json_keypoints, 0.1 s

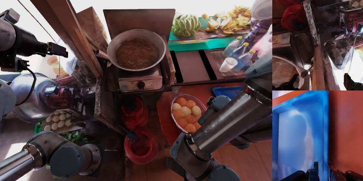R 381 -544 45, 19 -57 -80, -25 76 -60, 20. L 374 371 513, 49 1 -87, -1 100 1, 87. Camera 73 2 843, 45 9 -89, 11 -99 -5
{"right": {"points": [357.8, -475.3, 140.2, 385.7, -559.3, 56.7, 375.6, -528.9, 32.4]}, "left": {"points": [314.9, 369.9, 617.6, 373.8, 424.9, 513.8, 374.6, 317.5, 512.9]}}

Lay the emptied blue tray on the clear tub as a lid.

{"right": {"points": [359.1, -479.2, 139.3, 387.2, -563.1, 55.8, 376.9, -532.4, 31.3]}, "left": {"points": [314.9, 369.9, 617.6, 373.8, 425.0, 513.8, 374.6, 317.4, 512.9]}}
